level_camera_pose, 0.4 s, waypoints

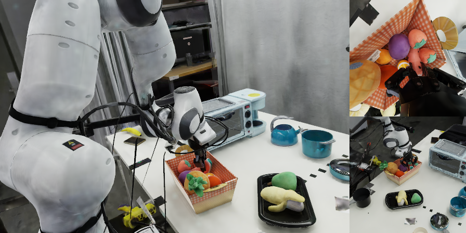R 24 514 831, 7 97 23, 29 -24 93, 34. Camera 589, -6 33 94, 98 18 0
R506628458507597523529476593034

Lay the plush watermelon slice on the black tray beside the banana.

R507619453507597523529476593000
